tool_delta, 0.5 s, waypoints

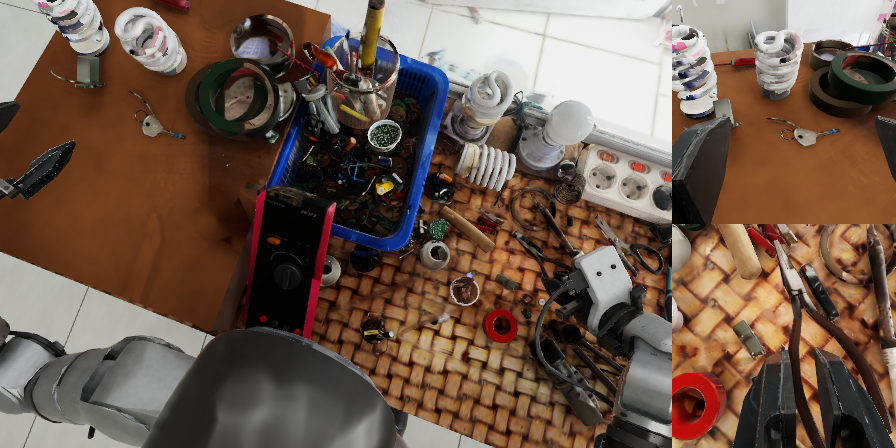R 308 627 61, -28 79 54, 90 2 43, 13. L -331 454 211, 54 27 80, 83 -1 -55, 80. Camera 689, 0 98 22, 100 0 0

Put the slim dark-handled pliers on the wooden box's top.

R612374450536552496487 L500500500
